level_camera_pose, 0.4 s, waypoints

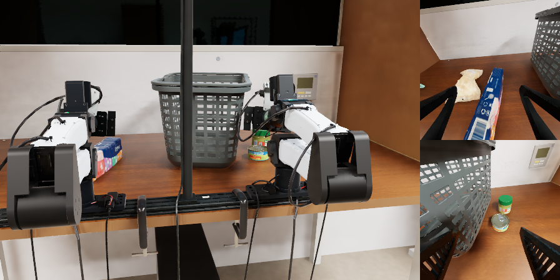R 157 221 1025, -17 31 94, 98 10 15, 97. L -337 206 948, -19 19 96, 98 8 18, 97. Camera 378, 0 26 97, 100 0 0
R539555506483531594598510515097 L416551487481519596598508518097

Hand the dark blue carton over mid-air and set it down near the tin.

L416553487485534593599509513097
